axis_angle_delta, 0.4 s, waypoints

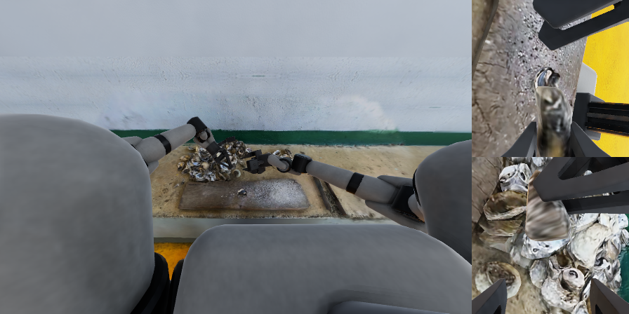R 484 23 134, 26 82 -50, 68 21 70, 49. L 468 89 134, -45 -66 -61, -66 -21 72, 18. Base. Camera 66 60 612, 70 0 -72, 0 -100 0

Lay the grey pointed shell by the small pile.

right position: -0.5 3.6 0.1; rotation: 0.88 0.33 -0.34 0.5; gripper: 5.0
left position: 0.1 0.0 0.0; rotation: 0.18 -0.81 0.56 0.2; gripper: 0.0
base: 0.0 0.0 0.0
